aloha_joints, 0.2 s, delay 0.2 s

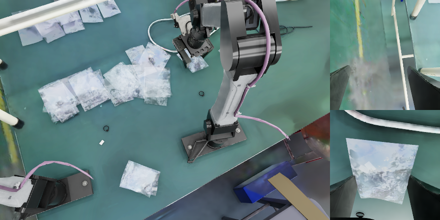R joints -10 102 60 -35 -6 -23, 316 -313 18, 24 6 -97, 23 -97 -1, 73. L joints 60 94 106 -64 46 44, 276 534 320, 84 2 -55, 1 -100 -2, 87. Camera -113 -37 709, 36 -14 -92, -33 -94 1
[1.055, 1.636, 1.857, -1.124, 0.808, 0.763, 1.00, -0.180, 1.783, 1.049, -0.609, -0.102, -0.399, 0.84]

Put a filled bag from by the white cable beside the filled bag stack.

[1.055, 1.636, 1.857, -1.124, 0.808, 0.763, 1.00, -0.166, 1.720, 1.114, -0.680, -0.097, -0.405, 0.77]
